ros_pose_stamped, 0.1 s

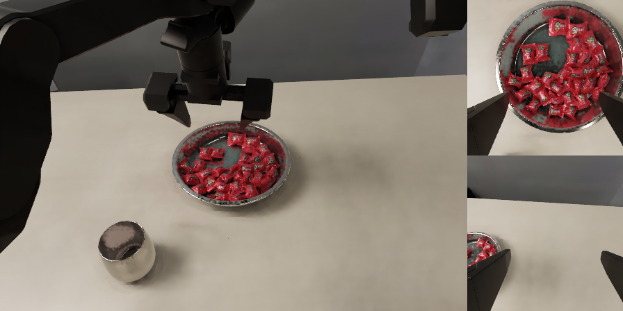R 351 -286 309, 78 0 -63, -1 -100 -1, 86. L 409 12 140, 25 -6 -97, -26 -97 -1, 86. Camera 0 16 464, 71 -6 -70, -11 -99 -3
right_pose: {position: {x: 0.3506, y: -0.2859, z: 0.3095}, orientation: {x: -0.903, y: 0.006, z: -0.429, w: 0.002}}
right_gripper: {position: 0.0860}
left_pose: {position: {x: 0.4090, y: 0.0125, z: 0.1401}, orientation: {x: 0.983, y: -0.130, z: 0.130, w: 0.015}}
left_gripper: {position: 0.0860}

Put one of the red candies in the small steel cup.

left_pose: {position: {x: 0.4138, y: 0.0144, z: 0.1343}, orientation: {x: 0.976, y: -0.177, z: 0.123, w: 0.022}}
